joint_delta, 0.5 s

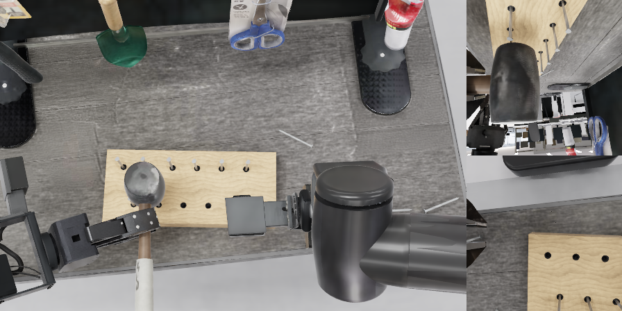R joints -51 -33 89 -107 -10 76 32, 376 -135 65, 13 -2 -99, 99 -7 13, 18. L joints -17 38 -35 -73 92 50 -25, 391 101 107, 25 -92 -31, -3 -33 94, 21. Camera 162 7 1112, 29 -3 -96, -11 -99 0

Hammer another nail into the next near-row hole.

R335687815688536504675501 L505499488513484496501479
